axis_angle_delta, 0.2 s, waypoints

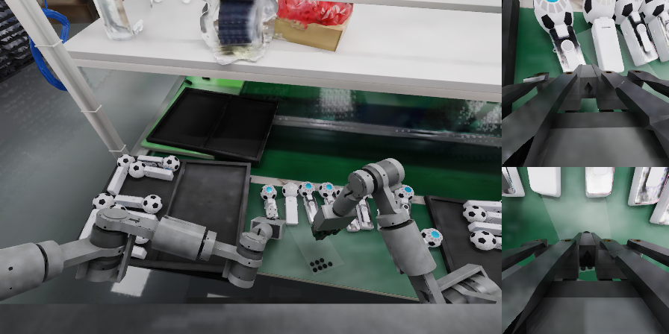R 421 -230 68, 6 2 -100, 11 -99 -2, 0. L 487 -92 49, 53 -26 -81, -24 -96 15, 0. Base. Camera 107 1 847, 62 0 -79, 0 -100 0

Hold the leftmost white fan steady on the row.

right position: 1.1 0.6 0.4; rotation: -0.22 0.35 0.91 2.1
left position: 0.0 0.0 0.0; rotation: -0.87 0.12 -0.48 0.7
base: 0.0 0.0 0.0
